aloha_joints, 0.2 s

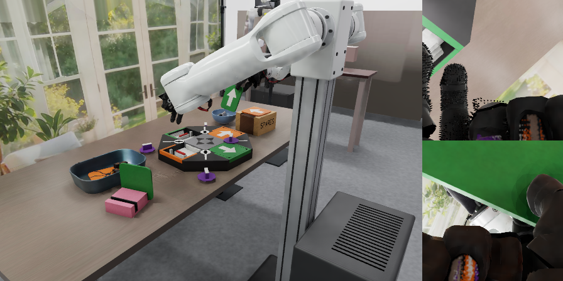R joints -16 -13 -17 -98 -60 -24 -54, 377 -176 239, -5 58 -81, -44 -74 -51, 2, tips 3 -147 188, 8 -142 176, 0 -131 118, 8 -123 102, 20 -127 101. L joints 31 -63 -7 -84 56 25 -36, 554 34 123, -1 -1 -100, 99 -11 -1, 19, tips -26 146 188, -11 161 180, -19 132 96, -3 134 89, 8 132 78. Camera -325 938 550, 56 -73 -38, -79 -61 0
[0.545, -1.104, -0.122, -1.464, 0.983, 0.438, -0.630, 0.21, -0.026, 0.146, 0.188, -0.011, 0.161, 0.180, -0.019, 0.132, 0.096, -0.003, 0.134, 0.089, 0.008, 0.132, 0.078, -0.284, -0.226, -0.293, -1.715, -1.042, -0.427, -0.943, 0.03, 0.003, -0.147, 0.188, 0.008, -0.142, 0.176, 0.000, -0.131, 0.118, 0.008, -0.123, 0.102, 0.020, -0.127, 0.101]

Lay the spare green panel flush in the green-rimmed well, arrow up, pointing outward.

[0.567, -1.060, -0.153, -1.500, 0.939, 0.433, -0.577, 0.27, -0.026, 0.146, 0.189, -0.011, 0.162, 0.181, -0.019, 0.132, 0.096, -0.003, 0.134, 0.089, 0.008, 0.132, 0.078, -0.301, -0.256, -0.297, -1.693, -0.982, -0.424, -0.963, 0.00, 0.003, -0.148, 0.188, 0.008, -0.143, 0.176, 0.000, -0.131, 0.118, 0.008, -0.123, 0.102, 0.020, -0.127, 0.101]
